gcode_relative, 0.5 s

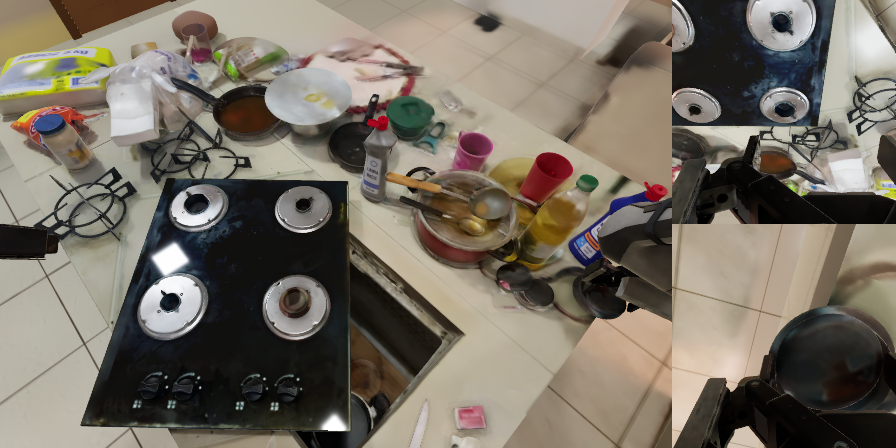R 458 -571 25, 1 0 -100, 47 88 0, 84. L 346 375 394, 46 -2 -89, 0 100 -2, 88. Camera 150 0 764, 54 2 -84, 4 -100 0

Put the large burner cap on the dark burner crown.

T1 G91 G1 X2.2 Y-1.5 Z0.1 A-0.2 B-0.2 C0.1 S81.6
